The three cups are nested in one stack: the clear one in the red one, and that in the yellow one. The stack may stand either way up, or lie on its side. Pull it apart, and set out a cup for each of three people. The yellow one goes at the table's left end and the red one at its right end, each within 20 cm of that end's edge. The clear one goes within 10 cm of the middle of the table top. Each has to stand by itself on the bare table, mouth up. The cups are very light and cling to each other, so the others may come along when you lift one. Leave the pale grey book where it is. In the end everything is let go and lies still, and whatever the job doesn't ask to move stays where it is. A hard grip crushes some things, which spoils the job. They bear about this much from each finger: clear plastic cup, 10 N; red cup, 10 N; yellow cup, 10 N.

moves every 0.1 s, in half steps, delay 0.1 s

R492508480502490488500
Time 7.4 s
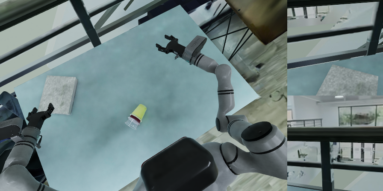C574 R516663371428526564567500574064e580654267 L382667288478560577596499529065e434646197

R485518460504480475500
R484520453505476469500
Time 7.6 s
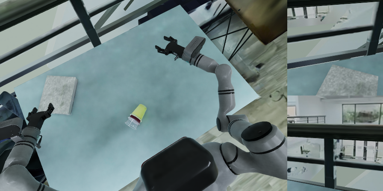C574 R515664368427530561563496578064e581653268 L382667288478560577596499529065e434646197

R488520453505476469500e538482518
R487520455505476469500e536480521
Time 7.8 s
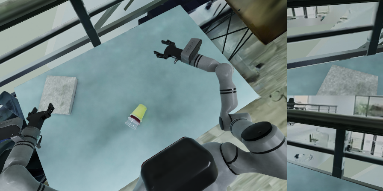C574 R513666363425537555554488583064e584652269 L382667288478560577596499529065e434646197

R489522456505476469500
R486518454505476469500
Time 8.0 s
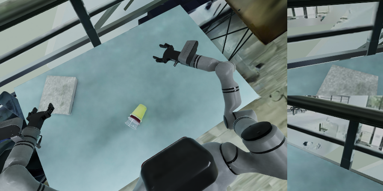C574 R511669358425545549545481587064e588650271 L382667288478560577596499529065e434646197

R486518454505476469500
R485518456505474469500
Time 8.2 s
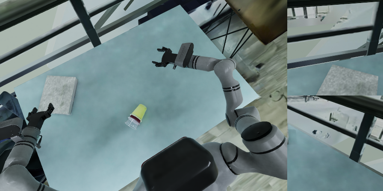C574 R510671353427553543535475590064e589649274 L382667288478560577596499529065e434646197

R485518456505474469500
R485516456507476470500
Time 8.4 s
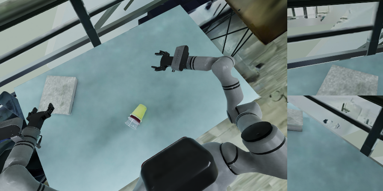C574 R508673348429561536523471593064e590647277 L382667288478560577596499529065e434646197

R485518456506476471500
R485518456504476471500
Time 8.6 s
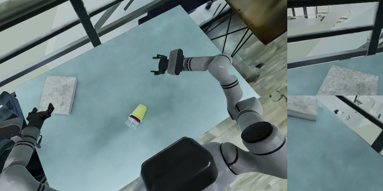C574 R506676343433567531511467594064e589645281 L382667288478560577596499529065e434646197

R485516456505476469500
R483514455507474470500
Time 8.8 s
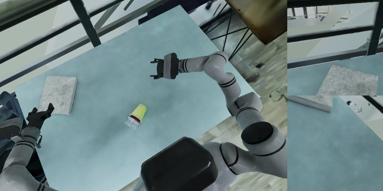C574 R505678338439574527499466594064e588643284 L382667288478560577596499529065e434646197

R485516456507474470500
R485516456505476469500
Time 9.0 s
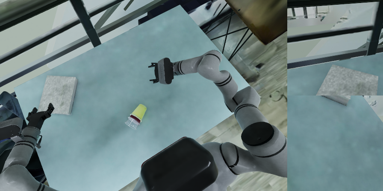C574 R503680333445580522486465593064e585641289 L382667288478560577596499529065e434646197

R482516457504476471500
R482516457506474471500
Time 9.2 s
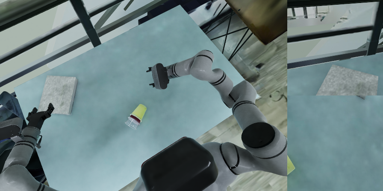C574 R502682328453586519474466590064e581638293 L382667288478560577596499529065e434646197

R482516457506476471500
R481516454504476471500
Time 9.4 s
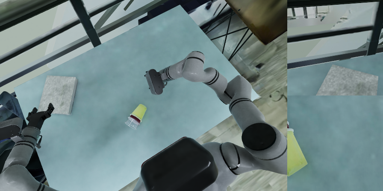C574 R500684323461590517462467587064e576636296 L382667288478560577596499529065e434646197

R481516454504474471500
R479516453506474471500
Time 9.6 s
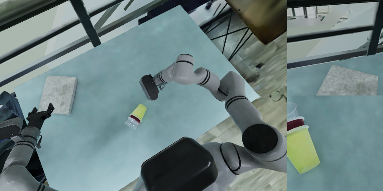C574 R499686318470594515451471582064e569634298 L382667288478560577596499529065e434646197

R479516453506474471500
R480516451504474471500
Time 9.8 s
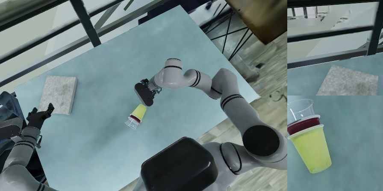C574 R497688314479597515441476577064e561631299 L382667288478560577596499529065e434646197

R480516451504474471500
R484508469502486483500
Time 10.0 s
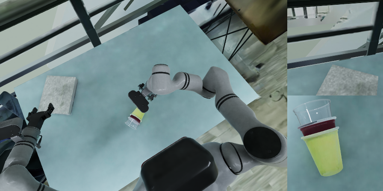C574 R496690309489598514432482571064e554629299 L382667288478560577596499529065e434646197

R486506475503488486500
R492512473503484481500
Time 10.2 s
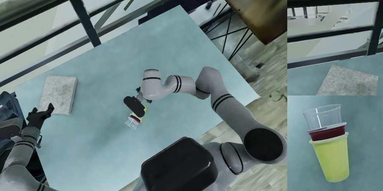C574 R494691306494599515427485567064e548628298 L382667288478560577596499529065e434646197

R485510468502482483500
R492504480501492489500
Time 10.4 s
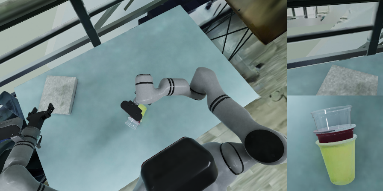C574 R493693303500599516423490563064e543627297 L382667288478560577596499529065e434646197

R493504483500492491500e476478499
R495506484501492489500e475476500
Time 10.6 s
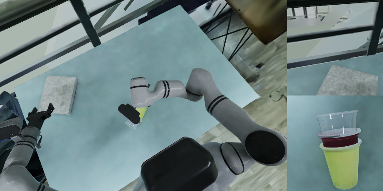C574 R493693301503599516420493560064e540625296 L382667288478560577596499529065e434646197

R492502489502492492500
R493504487502492492500
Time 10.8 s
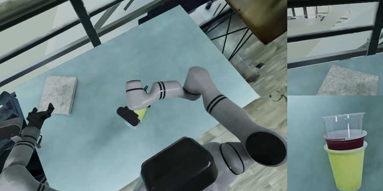C574 R492694300506598517419495558064e537623296 L382667288478560577596499529065e434646197

R494506486502492492500
R493506483501492494500
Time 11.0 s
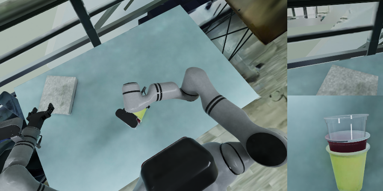C574 R492694299509598518417497556064e535622295 L382667288478560577596499529065e434646197

R494504486501494494500
R497502492e487484500
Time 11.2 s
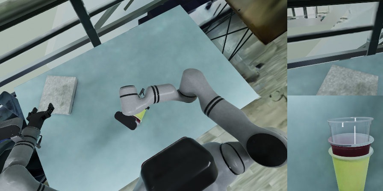C574 R491695298511598518416499554064e533622294 L382667288478560577596499529065e434646197

R497500496e495484504
R498498504
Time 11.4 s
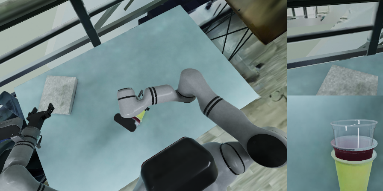C574 R491695296512598518415500553064e532621293 L382667288478560577596499529065e434646197

hold
hold
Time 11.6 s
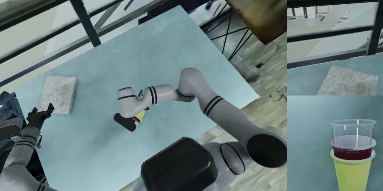C574 R491695297512598519415500553064e532620294 L382667288478560577596499529065e434646197

hold
R502516488
R506532476500498500500
R505524478
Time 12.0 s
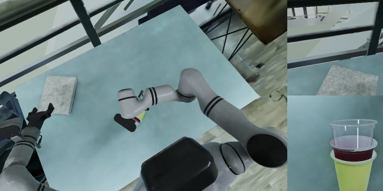C574 R491697296511597519415500553064e532621293 L382667288478560577596499529065e434646197

R503522486
R502526488
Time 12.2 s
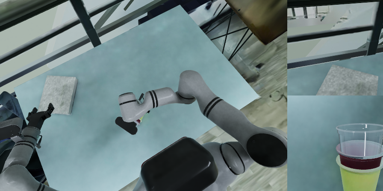C574 R492699294511598519415500552064e532623292 L382667288478560577596499529065e434646197

R502520488e499496502
R499518493e497490505
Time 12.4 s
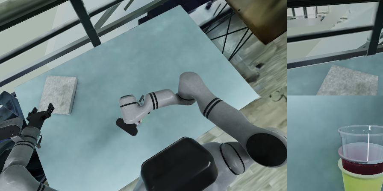C574 R492702292511598519415500552064e533624292 L382667288478560577596499529065e434646197

R497516501500498500500
R498516499
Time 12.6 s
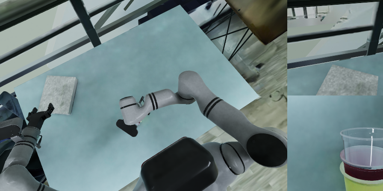C574 R492704292511598519415500552064e532623292 L382667288478560577596499529065e434646197

R499510497
R499510497
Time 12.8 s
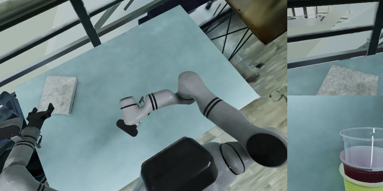C574 R492705292511598519414500552064e532623292 L382667288478560577596499529065e434646197

R499514497
R500516496e496494503
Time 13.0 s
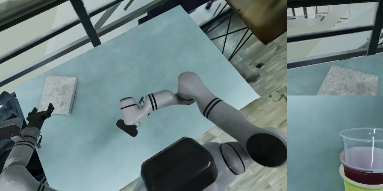C574 R492706292511598519414500552064e532624292 L382667288478560577596499529065e434646197

R500516496e496490503
R497506501500500500489
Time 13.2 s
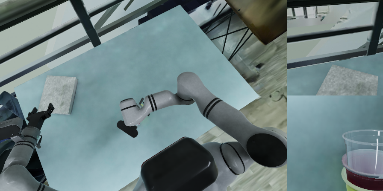C574 R492708291511598519414500551064e532623292 L382667288478560577596499529065e434646197

R499500502500500500489
R500500500500500500492
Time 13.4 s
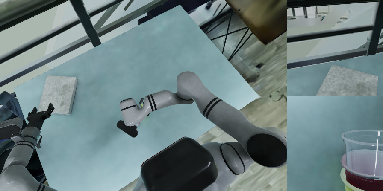C574 R492709291512598519414500552058e532623292 L382667288478560577596499529065e434646197

R500500500
hold
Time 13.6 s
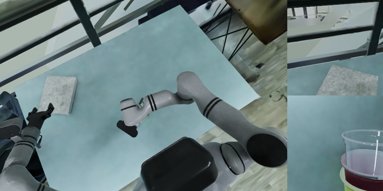C574 R492708291512598519414500552056e532623292 L382667288478560577596499529065e434646197

hold
R498500499500500500506
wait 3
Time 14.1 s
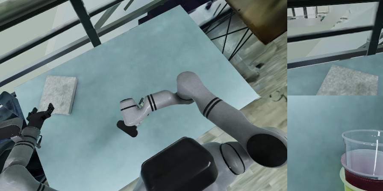C574 R492708291512598519414500552056e532623293 L382667288478560577596499529065e434646197

R498470499488502510500
R499440497476504519500
R506450510481514524500
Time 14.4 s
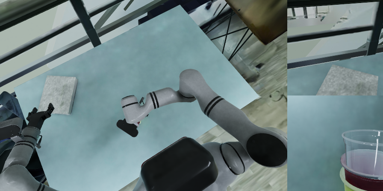C574 R491704290506599512414499552056e535622295 L382667288478560577596499529065e434646197

R507472508484520526500
R506490501486522527500
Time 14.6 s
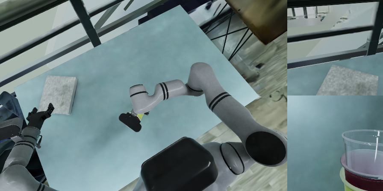C574 R491700290497600505418495557056e543622300 L382667288478560577596499529065e434646197

R506500501491526527500
R506504501491526527500
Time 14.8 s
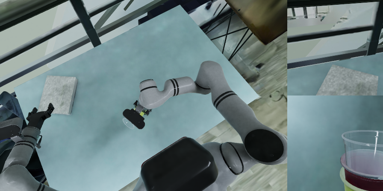C574 R491699290488599501424490564056e551624302 L382667288478560577596499529065e434646197

R504504500490526528500
R505504503490526528500
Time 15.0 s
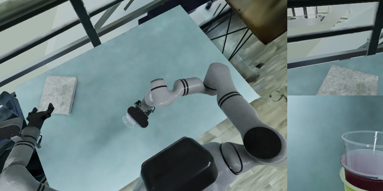C574 R491699289477597499431485571056e560628302 L382667288478560577596499529065e434646197

R506506501491526527500
R506506501489526526500
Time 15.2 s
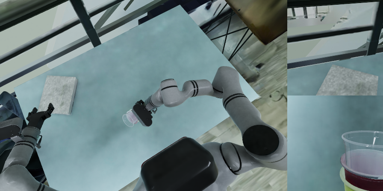C574 R491699289467594498440480577056e569632300 L382667288478560577596499529065e434646197

R505504498488526528500
R504504500491524525500 L531500501494506499460
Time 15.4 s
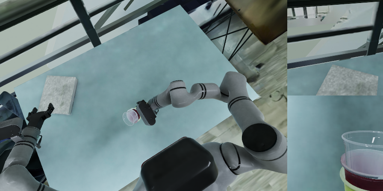C574 R491699289457590497449478583056e577636296 L382667288478560577596499529065e434646197

R505504498492520519500 L560500502489510499460
R505504498493518517500 L572498504488514498472
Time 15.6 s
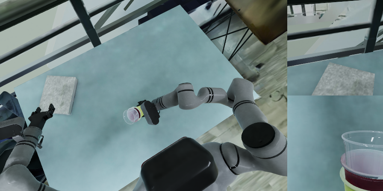C574 R491699289449586499458477588056e584639291 L386667288480562575596499527042e434646197

R504502497494510511500 L544500503492508498491
R502502496494510511500 L542498502491508500500
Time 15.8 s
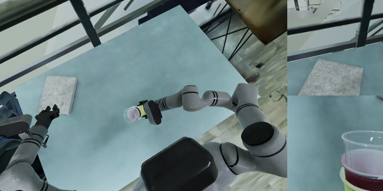C574 R491700289445584500463476590056e588640288 L392667288483565574597499523026e435646198

R501500498494514515500 L561500500488510498500
R504504497493516517500 L574498505488514498500
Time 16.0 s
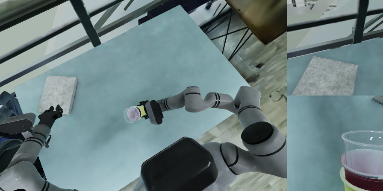C574 R491700289441581501469476592056e591642284 L398667288486568572598499520024e434646199

R502504496494510511500 L544500503493510501500
R502502496494510511500 L544500503493508501500
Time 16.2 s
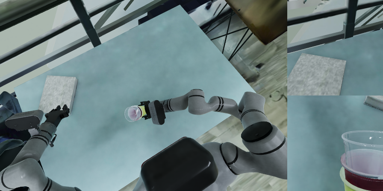C574 R491700288437577502474477594056e595643279 L404667288490571569599499515024e434645201

R501500498493514517500 L561500500488510498500
R505504496492518519500e533512432 L574498505488514498500
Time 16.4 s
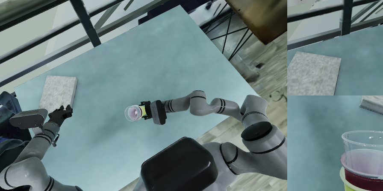C574 R491700288434575503478477595056e597643277 L407667288490573568599500514024e434645202

R504504497494512511500e519510456 L543498504493510501500
R502504496494510511500 L544498503492510498500
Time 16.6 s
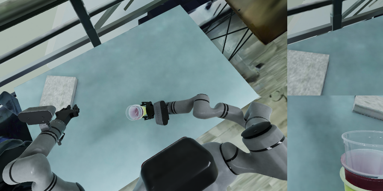C574 R491700288429570505486478597056e601645270 L416667288495576565600499508024e434644205

R499500497493514517500 L561498500488510498500
R505506496491518518500 L574496505487514500500
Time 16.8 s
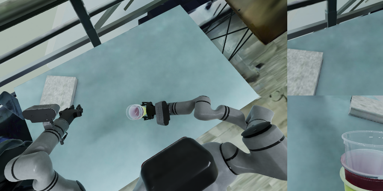C574 R491700288426567507490479597056e602645266 L421667288498579562600499506024e434643208

R504504497494512511500 L546498504494510499500e491488513
R503502499494510511500 L544498503494508499500e488486510
